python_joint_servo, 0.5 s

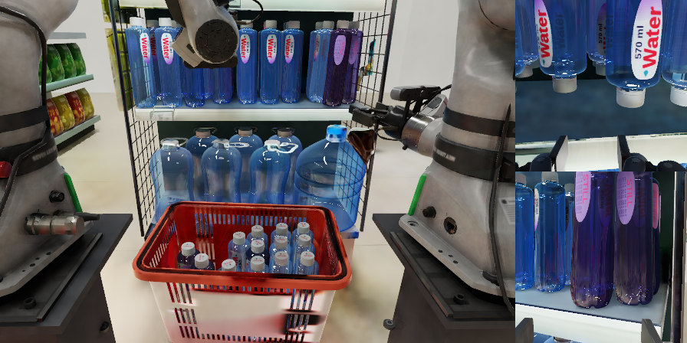R joints 75 -66 -132 -157 99 128 149, 442 -311 558, 91 39 10, 39 -92 0, 89. L joints 20 -16 -71 -157 115 106 17, 476 107 786, 97 16 17, -16 99 -1, 46. Camera -424 -1 735, 92 -3 -39, -3 -100 1
right.servo_j([1.312, -1.154, -2.305, -2.742, 1.725, 2.235, 2.597])
right.gripper.move(0.089)
left.servo_j([0.342, -0.275, -1.247, -2.740, 2.001, 1.846, 0.294])
left.gripper.move(0.046)

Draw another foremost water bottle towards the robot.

left.servo_j([0.383, 0.152, -1.359, -2.611, 2.044, 1.521, 0.506])
left.gripper.move(0.045)
